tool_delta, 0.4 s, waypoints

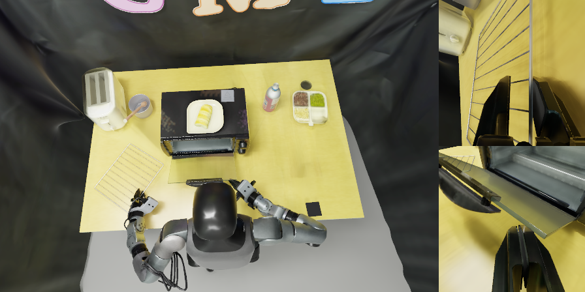R 38 1049 221, -71 30 63, 66 0 75, 0. L -352 1121 190, -10 43 90, 53 78 -32, 17. Camera 1149, -1 94 34, 100 1 0

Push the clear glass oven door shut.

R532512506500503500500 L495503502492500493509
